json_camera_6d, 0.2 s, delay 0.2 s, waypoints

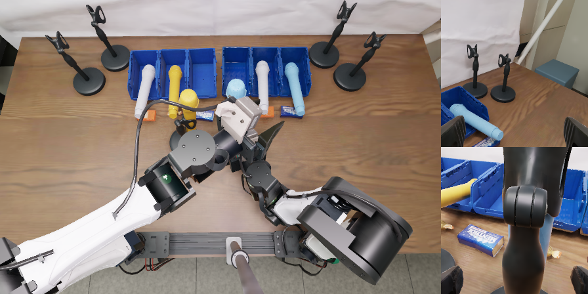R 48 -30 711, -33 -80 50, 94 -33 9, 74. L 93 -65 492, 78 -58 23, 62 68 -39, 66. Camera 791, -1 -30 -95
{"right": {"position": [0.048, -0.030, 0.711], "rotation": [-0.090, -0.497, -0.863, 0.941, -0.325, 0.089], "gripper": 0.074}, "left": {"position": [0.093, -0.065, 0.492], "rotation": [-0.072, -0.453, -0.889, 0.622, 0.677, -0.395], "gripper": 0.066}}

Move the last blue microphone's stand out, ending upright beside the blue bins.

{"right": {"position": [0.048, -0.034, 0.711], "rotation": [-0.095, -0.492, -0.866, 0.941, -0.327, 0.082], "gripper": 0.075}, "left": {"position": [0.097, -0.065, 0.506], "rotation": [-0.049, -0.466, -0.883, 0.637, 0.667, -0.387], "gripper": 0.066}}
